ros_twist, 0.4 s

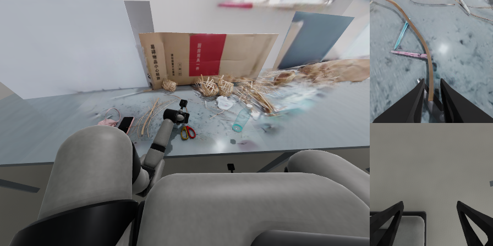R 328 -271 -347, 57 1 -82, 0 -100 0, 89. L 601 56 26, 67 -30 -68, -37 -93 6, 26. Base. Camera 64 61 529, 69 -1 -72, -1 -100 0

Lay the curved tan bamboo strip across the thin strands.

right_twist: {linear: {x: 0.000, y: 0.000, z: 0.000}, angular: {x: 0.00, y: 0.00, z: 0.00}}
right_gripper: {position: 0.089}
left_twist: {linear: {x: 0.001, y: 0.001, z: -0.002}, angular: {x: 0.00, y: -0.01, z: -0.01}}
left_gripper: {position: 0.000}
cmd_vel: {linear: {x: 0.000, y: 0.000}, angular: {z: 0.000}}
